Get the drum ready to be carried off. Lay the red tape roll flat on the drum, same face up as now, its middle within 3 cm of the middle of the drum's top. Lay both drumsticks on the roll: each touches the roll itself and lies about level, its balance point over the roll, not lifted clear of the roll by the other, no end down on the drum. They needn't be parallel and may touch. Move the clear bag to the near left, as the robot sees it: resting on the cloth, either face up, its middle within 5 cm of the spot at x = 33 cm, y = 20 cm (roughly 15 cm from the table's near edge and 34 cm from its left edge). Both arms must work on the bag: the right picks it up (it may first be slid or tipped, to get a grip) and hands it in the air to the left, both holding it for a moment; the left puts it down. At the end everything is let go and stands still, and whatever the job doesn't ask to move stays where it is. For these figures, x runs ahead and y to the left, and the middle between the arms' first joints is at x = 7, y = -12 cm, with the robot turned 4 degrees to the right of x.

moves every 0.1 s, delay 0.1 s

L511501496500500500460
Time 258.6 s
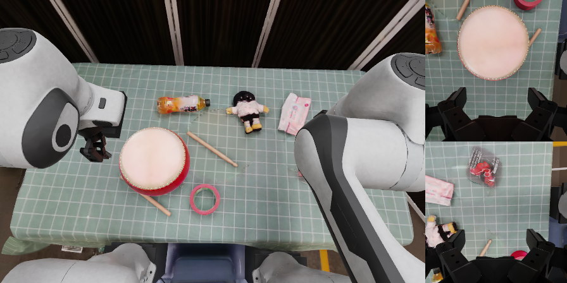C569 R565645298501600500492500400085e555562180 L436643306499600501495501400085e430562186

L523502493500500500460
L533506489500500500462
L532508489500500500471
L530513490500500500480
L529515492500500500489
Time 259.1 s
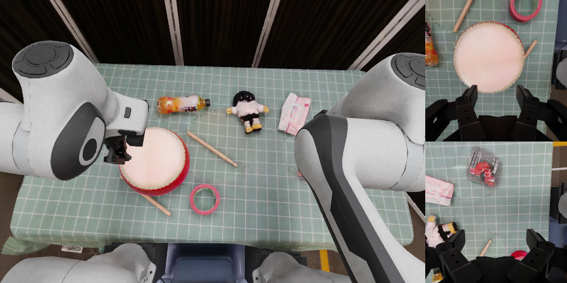C569 R565645298501600500492500400085e555562180 L450646301499600501495501400046e429563184

L528520492
L526522493
L524526493
L523526494
L522527494
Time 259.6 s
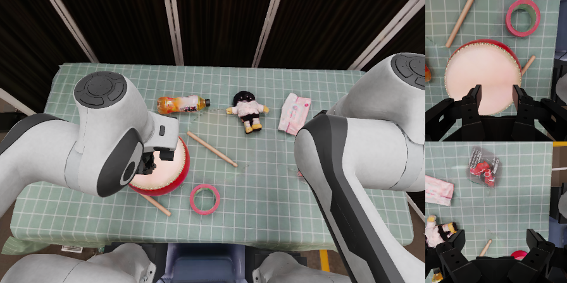C569 R565645298501600500492500400085e555562180 L462656297499600501495501400044e429562186

L522527494
L523527494
L523526494
L523526494
L522526494
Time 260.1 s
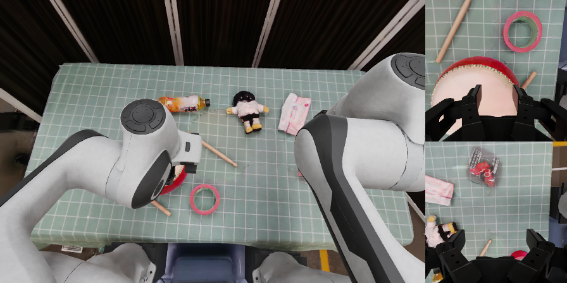C569 R565645298501600500492500400085e555562180 L474670294499600501495501400044e431559193

L522527494
L523527494499499499500
L523527493
L522526494
L514515497
